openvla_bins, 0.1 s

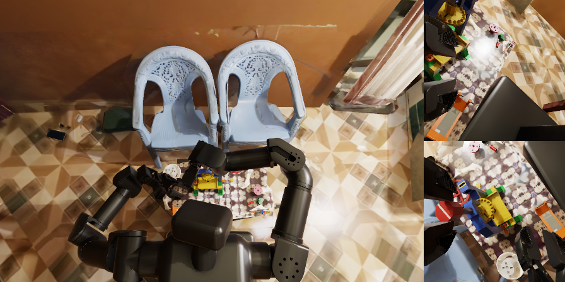R -29 121 1103, 8 30 95, -87 -44 22, 32. L -143 268 1178, 69 46 56, -61 79 11, 36. Camera 1405, -1 -43 -90

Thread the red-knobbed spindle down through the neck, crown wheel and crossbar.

128 128 130 128 128 128 0 128 128 128 128 128 128 112
